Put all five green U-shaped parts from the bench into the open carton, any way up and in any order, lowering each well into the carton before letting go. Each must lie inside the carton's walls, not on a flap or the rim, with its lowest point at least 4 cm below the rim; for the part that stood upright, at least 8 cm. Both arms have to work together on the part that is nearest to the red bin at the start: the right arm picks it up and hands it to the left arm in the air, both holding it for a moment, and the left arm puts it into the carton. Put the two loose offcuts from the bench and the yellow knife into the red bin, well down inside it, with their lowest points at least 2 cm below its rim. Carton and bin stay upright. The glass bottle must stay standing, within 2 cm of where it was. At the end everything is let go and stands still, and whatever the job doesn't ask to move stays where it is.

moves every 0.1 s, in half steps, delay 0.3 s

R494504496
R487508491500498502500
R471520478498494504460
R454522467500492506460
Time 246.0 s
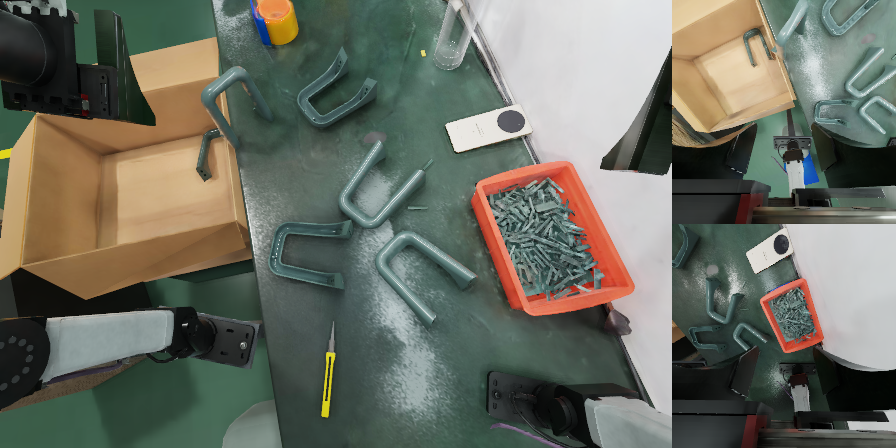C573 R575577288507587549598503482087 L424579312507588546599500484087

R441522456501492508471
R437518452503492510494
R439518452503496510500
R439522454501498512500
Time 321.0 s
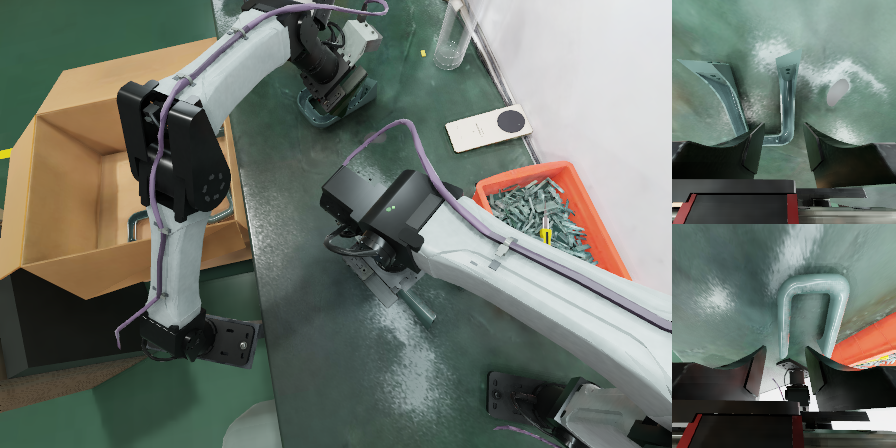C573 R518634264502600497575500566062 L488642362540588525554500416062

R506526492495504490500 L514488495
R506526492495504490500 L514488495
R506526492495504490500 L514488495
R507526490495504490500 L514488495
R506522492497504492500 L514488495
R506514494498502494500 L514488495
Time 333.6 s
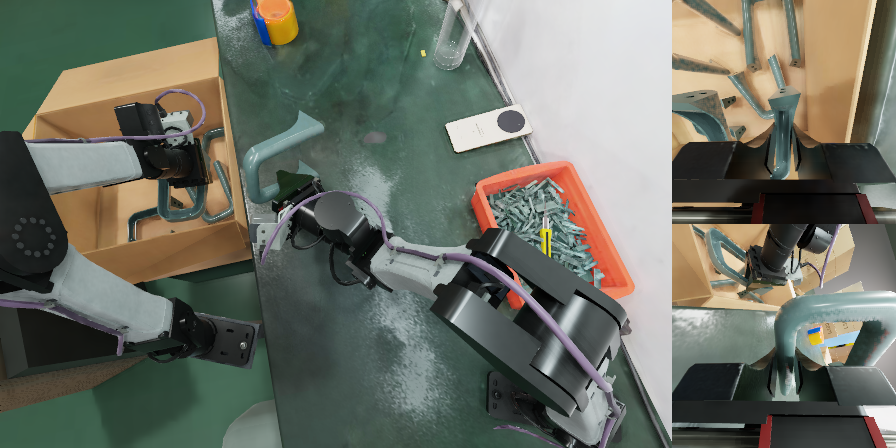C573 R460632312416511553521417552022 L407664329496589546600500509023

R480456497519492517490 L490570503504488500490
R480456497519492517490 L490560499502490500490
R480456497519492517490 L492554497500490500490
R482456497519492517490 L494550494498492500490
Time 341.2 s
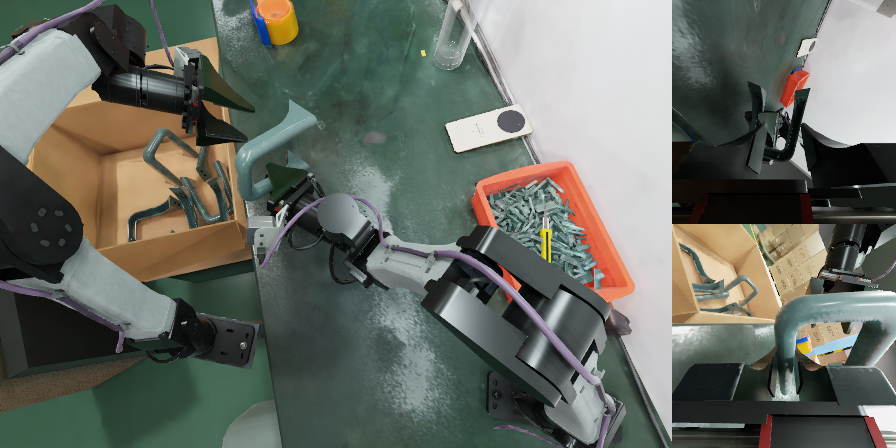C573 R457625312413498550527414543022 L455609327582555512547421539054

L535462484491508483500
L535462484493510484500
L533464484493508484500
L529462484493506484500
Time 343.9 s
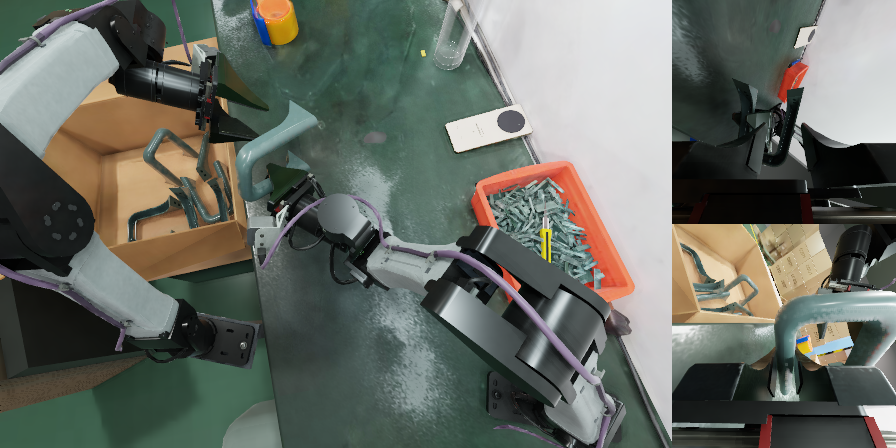C573 R457626312413498550527414543022 L461608327585553506547421539054

L513474491497504490500
L513474491497504490500
L513474491497504490500
L519476487497504490500
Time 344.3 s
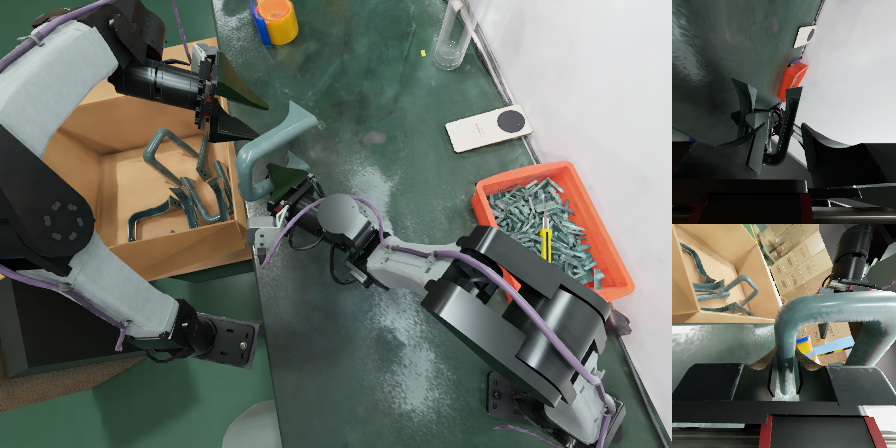C573 R457626312413498550527414543022 L461608327585553506547421539054

L525478484499504490500
L536482476499504490500
L544484473501504490500
L546482471505504490500
L548470477511504489500
L545468483515502489500
L547472483513504489500
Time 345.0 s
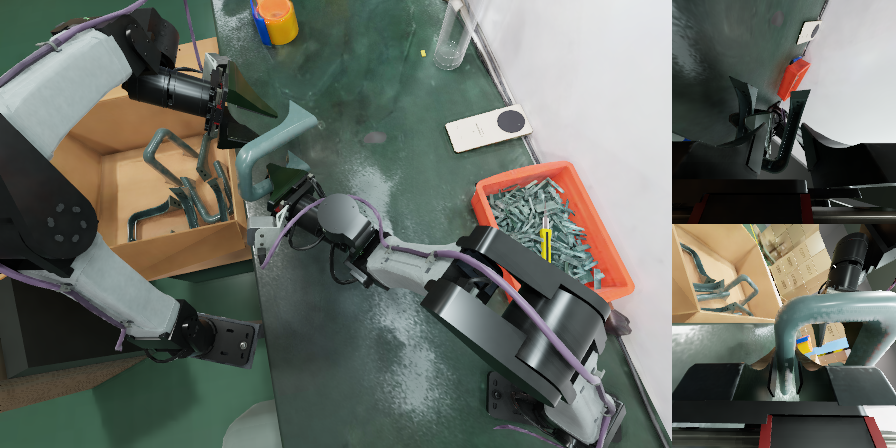C573 R457626312413498550527414543022 L464611324585553502547422542054

L537472486511504491500
L533474492509502491500
L529474492509500491500
L527474490509502491500
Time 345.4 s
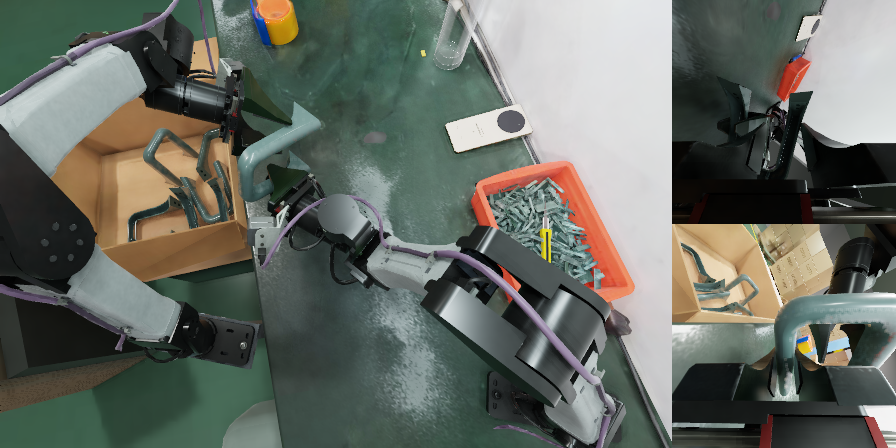C573 R457626312413498550527414543022 L470611322585552503547421539054

L527474490508502493500
L527474492508502493500
L521474491508502493500
L519472491508502495500
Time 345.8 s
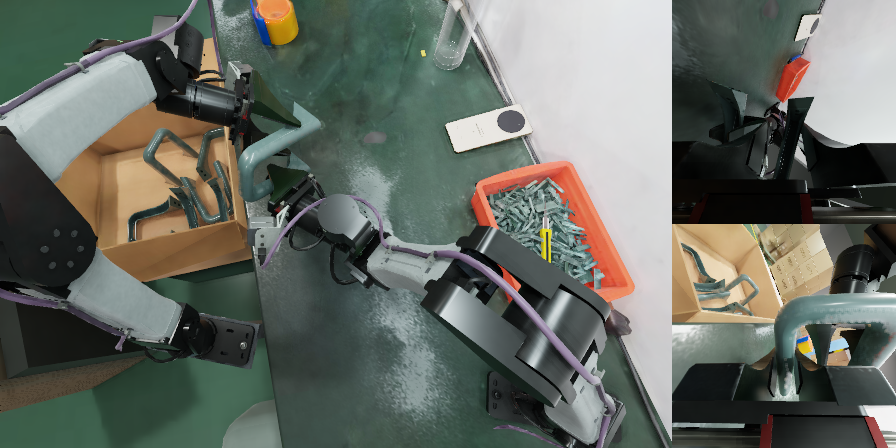C573 R457626312413498550527414543022 L473613322586551503546421540054

L517472491508502495500
L513472491508504495500
L511472489508504495500
L509472491508504495460
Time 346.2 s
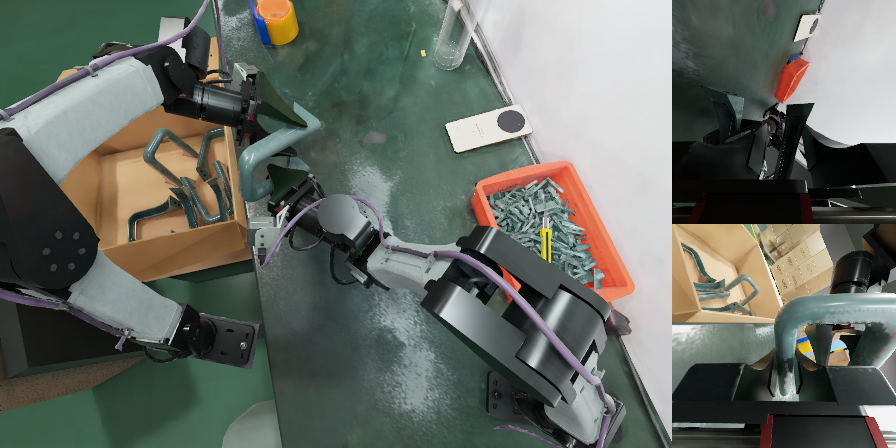C573 R457626312413498550527414543022 L475613322586551503545420540054

L507472490508502495460
R500494502 L507474488508504497460
R504490506 L505480486504502498472
R504490506 L505480486504502498472
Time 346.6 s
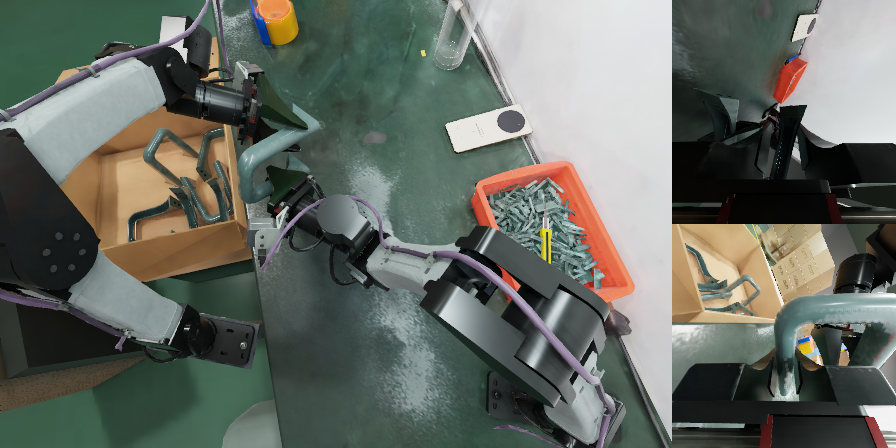C573 R456627311413499549526414544022 L477613323587549504544419539034

R504490506 L505480486504502498472
R504490506 L503478488
R504490506 L501478490
R502490504 L501478490
R500490504 L501478492
R500492502 L501478492504504498490
R500490502 L501478492504502498490
R500490502 L501478492504502498490
R502492504 L501478492504502498490
R502492504 L503478492504504498490
R502490504 L503478492504504498490
R500490502 L501478492
R500492502 L501478492
R500492502 L501480492
R500492502 L501480492
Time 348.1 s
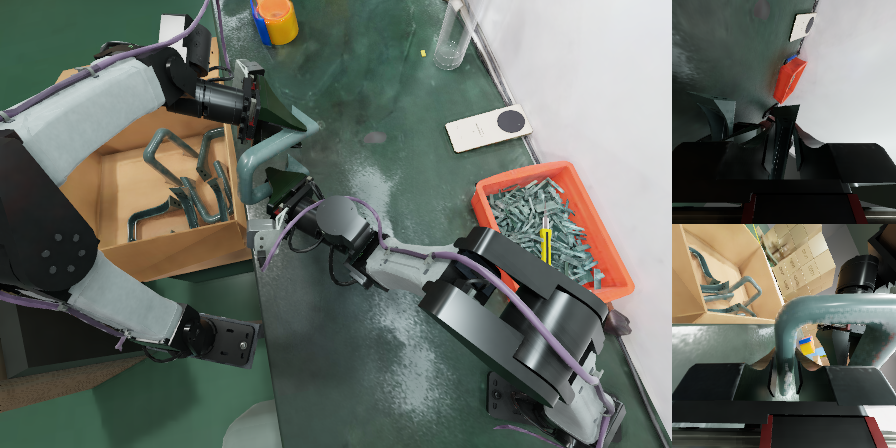C573 R456627311413499548526414545022 L477612323587549504544418538028

R502492504 L501480492
R502492504 L501480492
R500492502 L501480492
R500494502 L500480494
R500496502 L500482494
L500486494
L500490494
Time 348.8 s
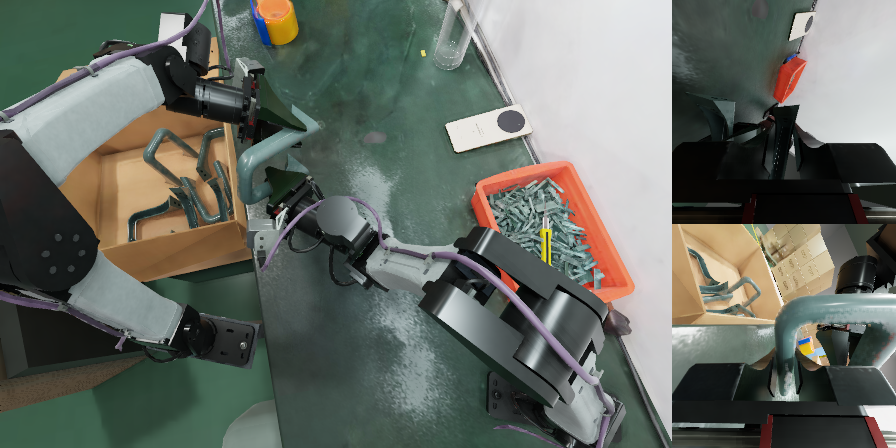C573 R456626311413498548526414544022 L477612323587548504544418536028

R502504504 L500490494
R502504504 L498490494
R502502502 L498490496
R500504502 L498490496
L500490494
L500490494
R500504502498502496525 L500490494
R500504502498502496525 L500490494
R502504502498502496522 L500490494
R502506504 L500490498502498498477
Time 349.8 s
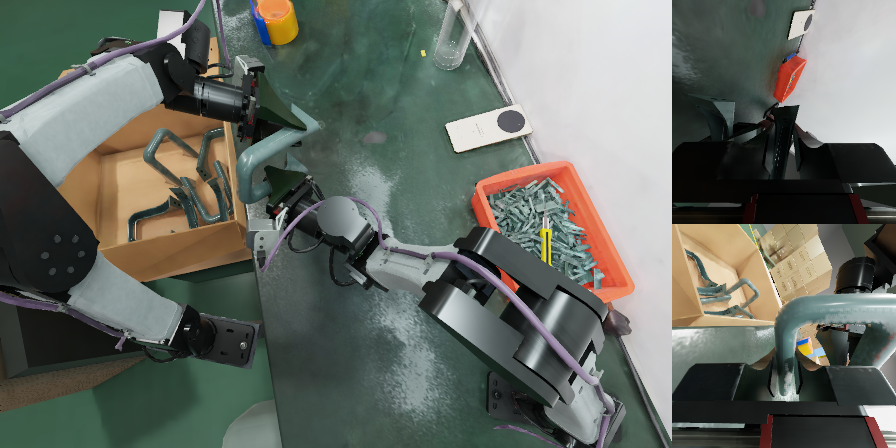C573 R456625311413497548527414543022 L477611322587548504544417535028

R502506502494502498500 L500490502504498498477
R502506502494502500500 L500490502504498498477
R502506502492502499500 L500492502
R512508497492502499500 L502494502
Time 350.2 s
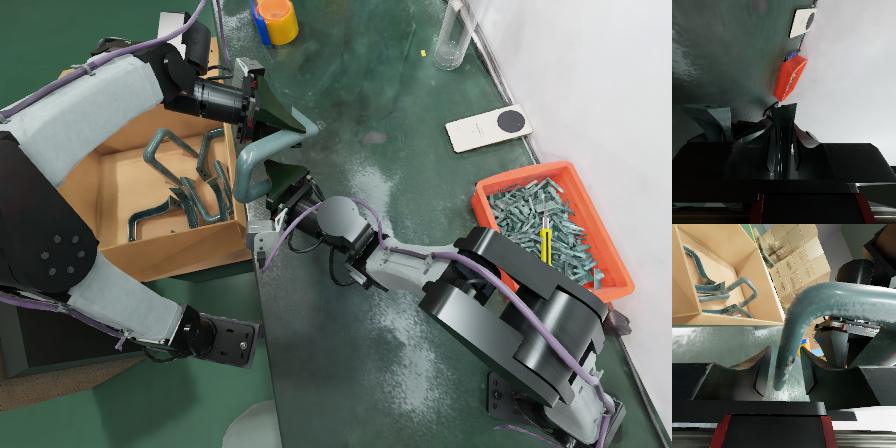C573 R456625311413497548526413541046 L477611322587549503545418537024

R523508491492502499500 L502494502
R543508479492502499500 L492492501502496498490
R560506468494502500500 L482490503502492498490
R562488466 L459488507506486498490
R556484468496500504500 L437488512508478501490
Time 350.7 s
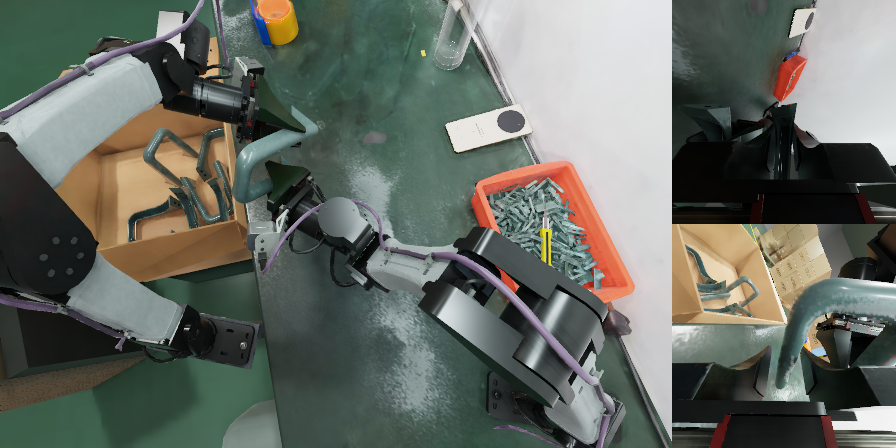C573 R457626311413497548526413541046 L477611322587549503545418536024

R544480477498498506500 L421496515512474503490
R533476484497498508500 L417508519514474505490
R520474493497500508500 L417518521515474509490
R512478493497498508500 L414522523519476511490
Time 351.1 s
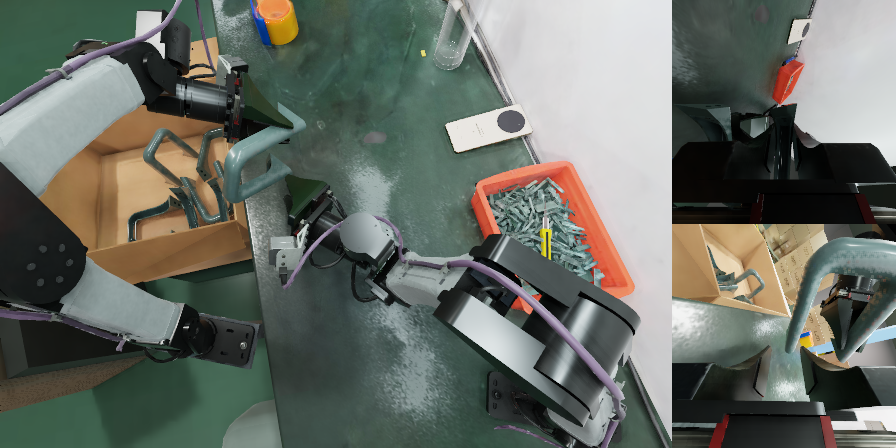C573 R466630305413501549523413543047 L470609323587549511542418538024

R508480493498498506500 L414522527523476514490
R508482493496498506500 L414522531525476516490
R508486495496498504500 L414524531527478518490
R508486493496498504500 L414524533527478520490
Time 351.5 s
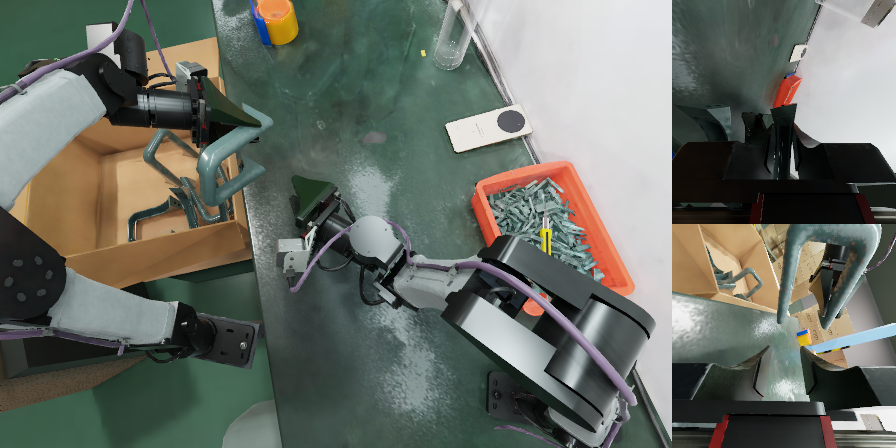C573 R468628305413499550525412541047 L456610325582552524539418542024

R508486495496498504500 L412526532529480522490
R508486495496498504500 L412526534529480524490
R508486495496498504500 L410526534528482526490
R508486495496498504500 L410526534528482528490
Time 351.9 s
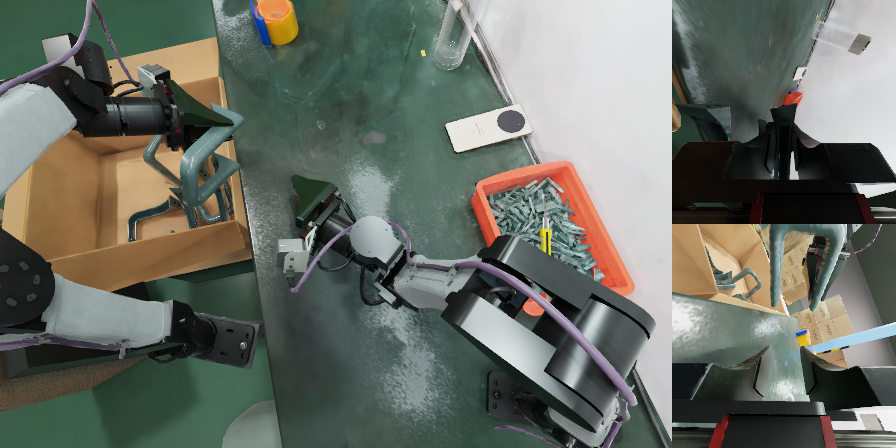C573 R468628305413499550525412541047 L443613328574555539540418541024

R508486495496498504500 L410526536528484530490
R506486494496498504500 L408528536526484532490
R502492496496498504500 L408528536526486534490
R500502496494498502500 L403532538524486534490
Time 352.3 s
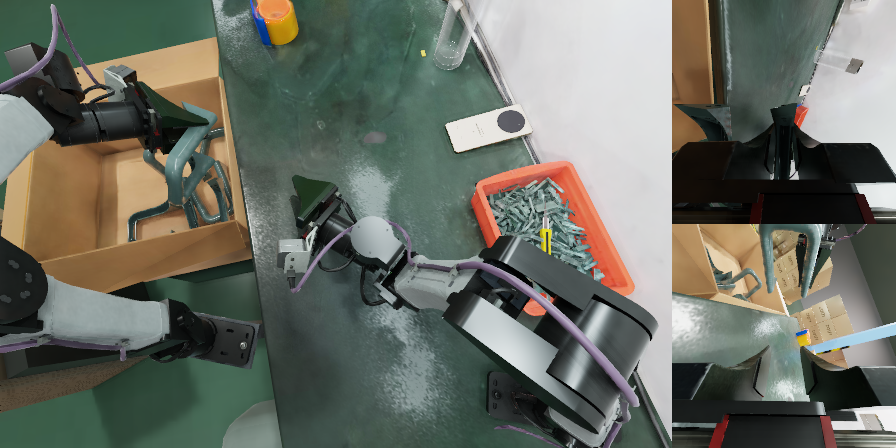C573 R469628304413499550525412541047 L430616332564558551544419538024

R500508498494498502500 L401534540524486534490
R500508498494500500500 L399538542522486535490
R500508498 L399544544520486535490
R502508498 L397546544518488537490
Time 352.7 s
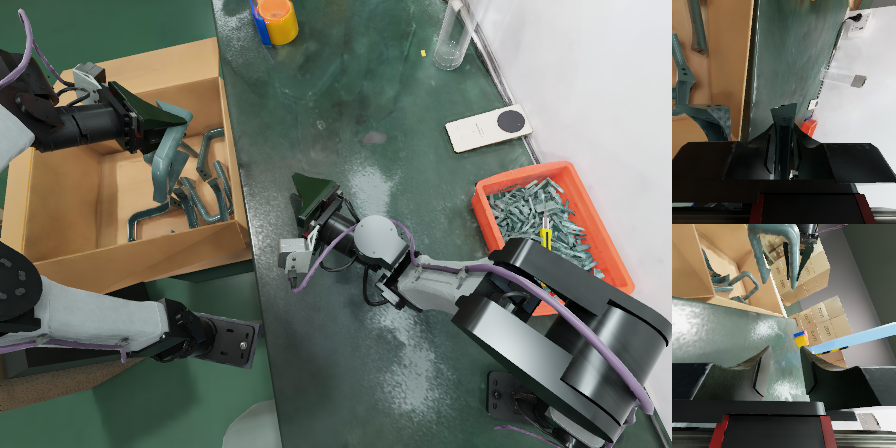C573 R469625304413497549526413541047 L417618335551561561552422534024

R502508498 L395542545520488537490
R500508498 L391538547520488539490
R500508498 L389534551521488541490
R500508498 L386530553521490543490
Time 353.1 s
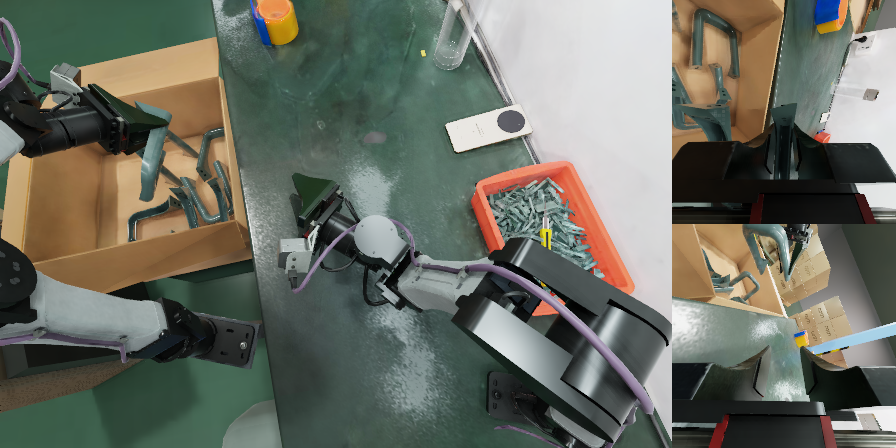C573 R469625304413497549526413541047 L404623337538563567560428534024

R500508498 L386528553521490543490
R500508498 L384528555521490543490
R500508498 L384532553519490545490
R500508498 L384534553519490545490
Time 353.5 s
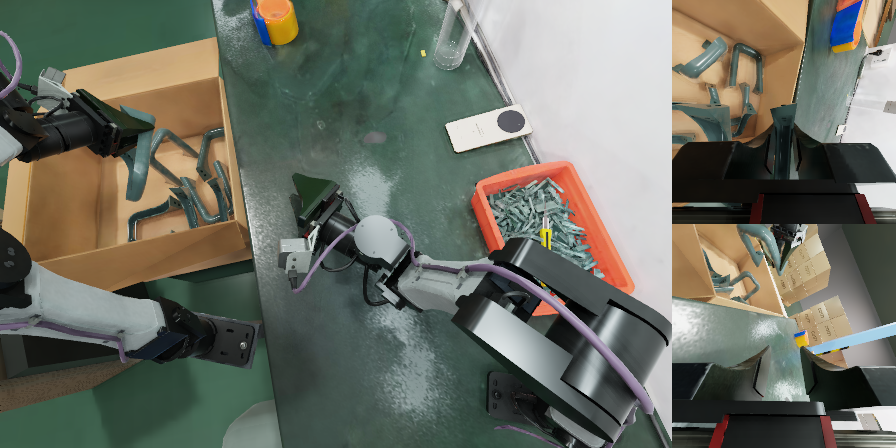C573 R469625304413498549526413541047 L393628340528565571567434534024

R500506498 L385536551517490545490
R500506498 L383534551519490545490
R500506498 L383536549517490545490
R500506498 L385538549517490545490
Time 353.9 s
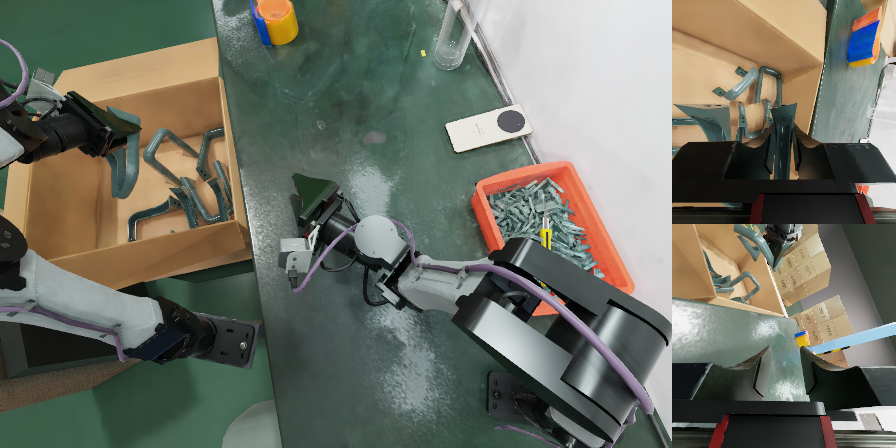C573 R469625304413498549526413542047 L379635344514566574576445534024

R500504498 L387542547517490545490
R498504498 L389544547517490545490
L391546545517490545490
R498504500 L391546545517490545490
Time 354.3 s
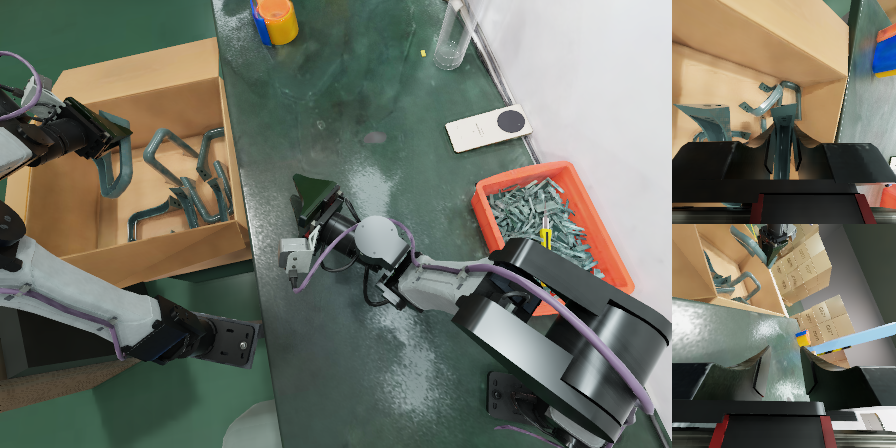C573 R469626304413498549526413543047 L367643348502565576583456536024

R500504500 L395548543517490545490
R500504500 L397550542517490543490
R498504498 L401554538515490543490
R498504500 L406556536515490543490
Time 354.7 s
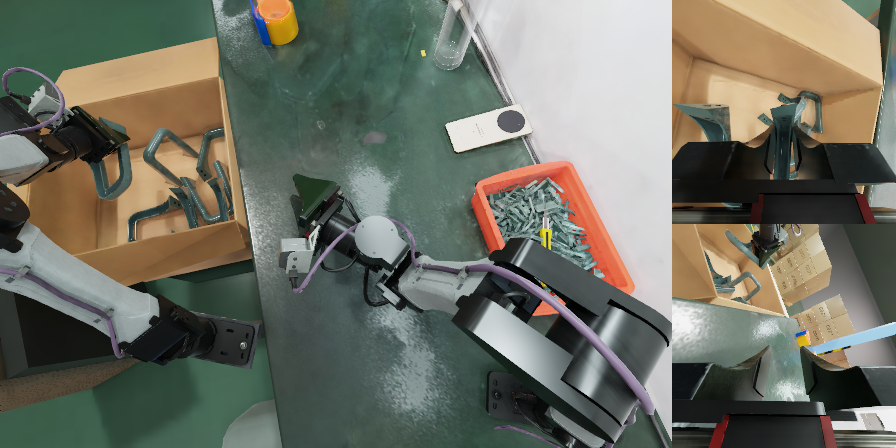C573 R469626304413498549526413543047 L358652350493564576587466537024

R498504500 L412558534515490541490
R498504500 L416558533515492541490
R498504500 L422560529516492539490
R498504498 L424562527516492539490
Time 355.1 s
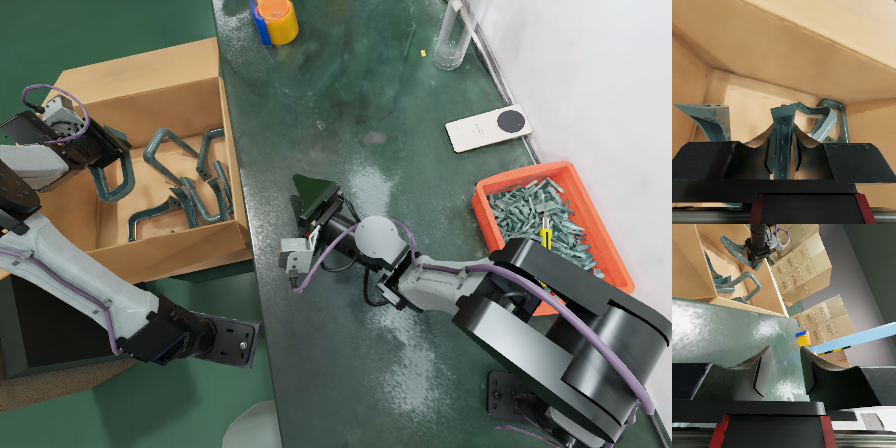C573 R469626304413498549526413543047 L348665354483562577590478538024

R498504500 L432564524516492537490
R500504500 L436564522516492535490
L447536519516492529490
L451528517516492527490
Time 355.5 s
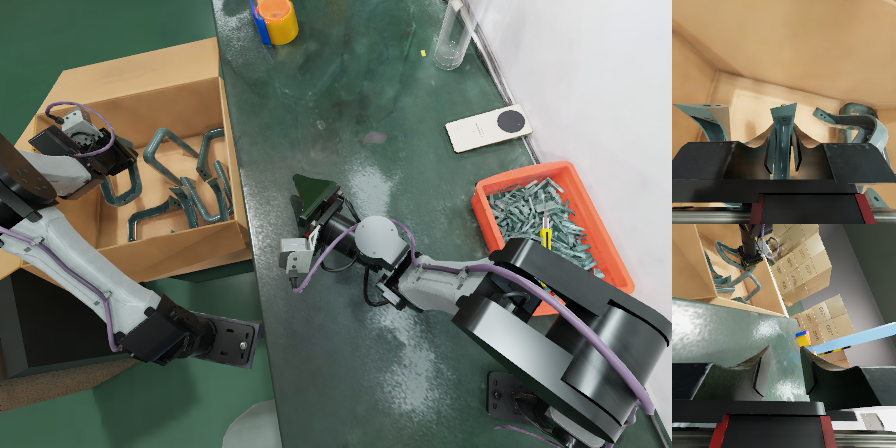C573 R469626304413498549526413543047 L343679356476559577591487539024

R498504500 L453522519516492527490
R498504498 L451526519516492527490
L461522512513492523490
R500504500 L467522508513494519490
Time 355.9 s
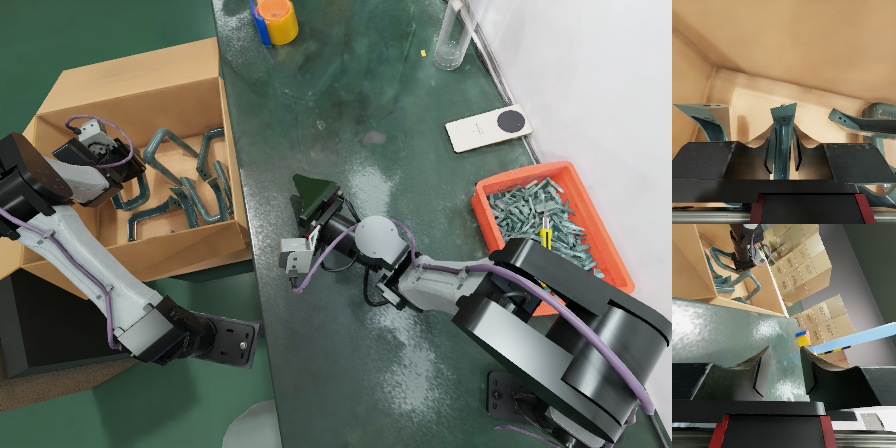C573 R469626304413498549526413543047 L340688356473558577592492539024

R500504500 L467514510513494519490
L467512512515494519490
L469514508513494517490
L472510506511494515490
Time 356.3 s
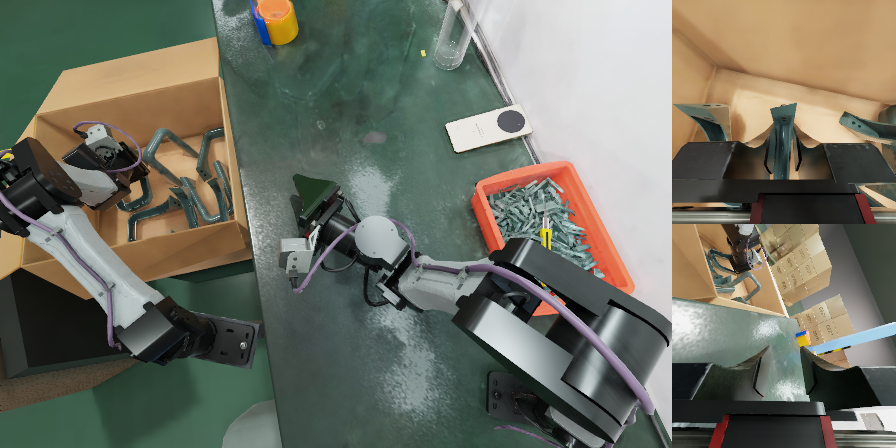C573 R469626304413498549526413543047 L338694357469555577592496539024

L472510506511494515490
L474514504511494515490
L476514502511494515490
L478512501511494513490
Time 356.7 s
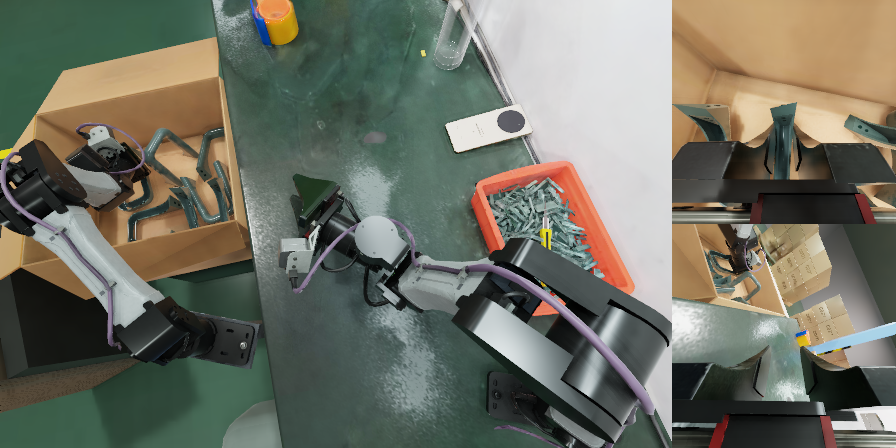C573 R469626304413498549526414543047 L337696358468554578592497539024

L478508499509494513532
L480508499509494513532
L484508497507494508528
L486510493508494506500
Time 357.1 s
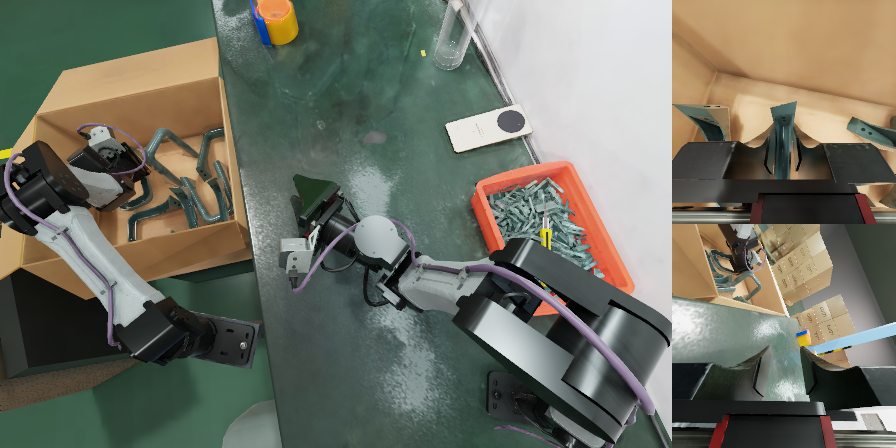C573 R469626304413499549526414543047 L336696359468552579592498539025

L488510493508494506500
L486508493508494506500
L486508493508494506500
L486510493508494506500
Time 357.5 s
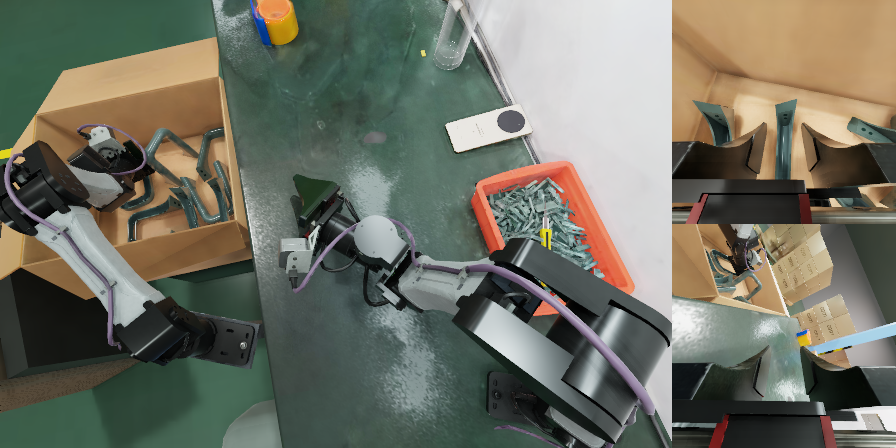C573 R469626304413499549526414543047 L336696359468552579592498539055

L486510493508494506500
L486510493508494506500
L488510493508494506500
L488510493508494506500
L488508493506494506500
L488508495506494506500
L490508495506494506500
L490508495506494506500
L490508495506494506500
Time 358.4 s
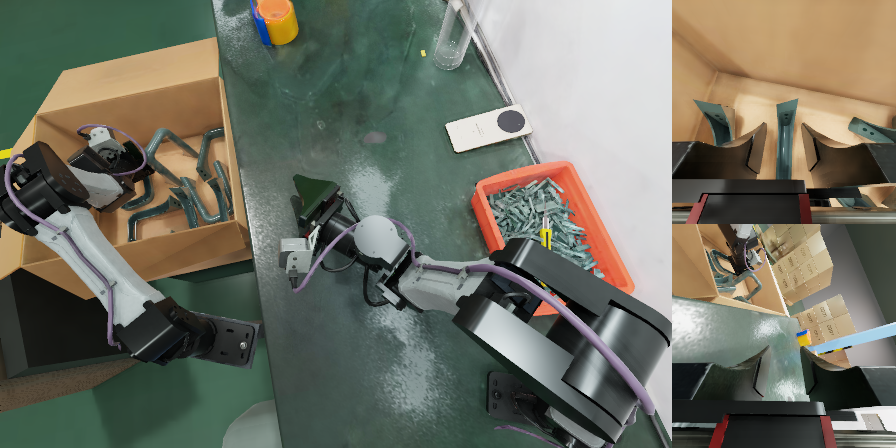C573 R469626304413499549526414543047 L336696359467552579592498539055

L490508495506496506500
L490508495506496506500
L490506495506496506500
L490502497506496506500
L490500497506496506500
L490500497506496506500
L490500497506496506500
